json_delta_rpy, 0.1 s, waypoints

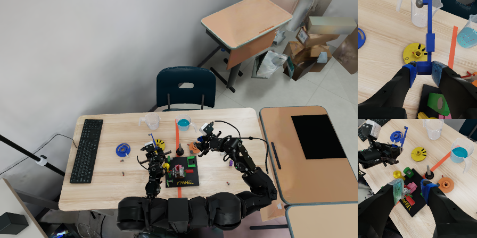R 315 -90 330, 41 66 -62, 74 -64 -19, 24. L 361 119 154, 81 10 -58, 26 -95 20, 19. Camera -87 -10 1242, 50 0 -87, -3 -100 -2

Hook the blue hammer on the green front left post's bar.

{"right": {"position": {"x": 12.3, "y": 26.5, "z": 12.8}, "rotation": {"roll": -0.4, "pitch": -0.8, "yaw": -1.9}, "grip": 0.25}, "left": {"position": {"x": -3.0, "y": -18.7, "z": 23.0}, "rotation": {"roll": 0.8, "pitch": -7.7, "yaw": -5.4}, "grip": 0.05}}
